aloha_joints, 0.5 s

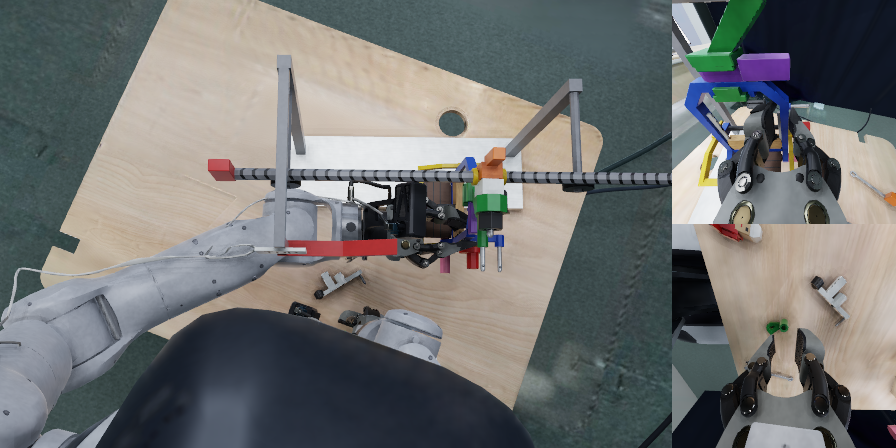R joints -84 -69 40 -110 -78 -38 79, 192 -15 56, 0 26 -97, 100 4 1, 28. L joints 69 -77 -43 -74 82 -28 21, 378 -113 199, 35 -94 0, -94 -35 -1, 15. Camera 193 9 1092, 15 6 -99, 37 -93 0
[1.205, -1.345, -0.749, -1.291, 1.436, -0.481, 0.371, 0.12, -1.460, -1.203, 0.702, -1.917, -1.356, -0.669, 1.379, 0.23]

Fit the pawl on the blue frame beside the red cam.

[1.205, -1.345, -0.749, -1.291, 1.436, -0.481, 0.371, 0.00, -1.395, -1.198, 0.607, -1.794, -1.396, -0.622, 1.257, 0.00]
